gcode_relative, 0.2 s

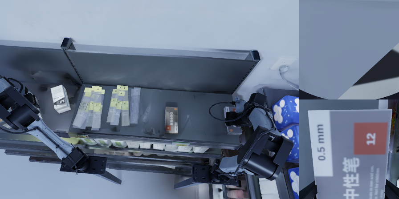R 261 -412 49, 24 0 -97, 0 -100 0, 65. L 252 648 31, 2 0 -100, 55 -83 1, 63. Camera -114 1 930, 47 2 -88, 7 -100 1

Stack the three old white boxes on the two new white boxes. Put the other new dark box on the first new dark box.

T1 G91 G1 X0.0 Y0.1 Z0.4 A0.1 B0.3 C0.1 S40.3
T2 G91 G1 X-0.2 Y-1.2 Z-2.1 A-0.3 B0.3 C0.0 S39.5
